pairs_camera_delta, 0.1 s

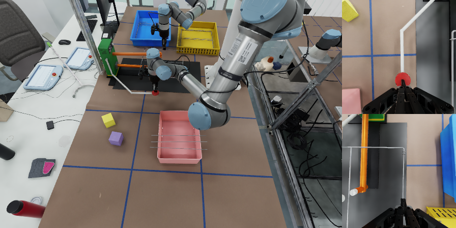R -54 -539 1439, -1 58 82, 6 -81 58, 4. L -108 -165 1239, -2 57 82, 7 -82 57, 0. Camera 1007, 2 -58 -82

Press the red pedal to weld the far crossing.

R: position x=-113 y=-8 z=+0 rotation rx=-0.2 ry=-0.1 rz=+0.1 grip=-4 | L: position x=+0 y=+0 z=+0 grip=-1
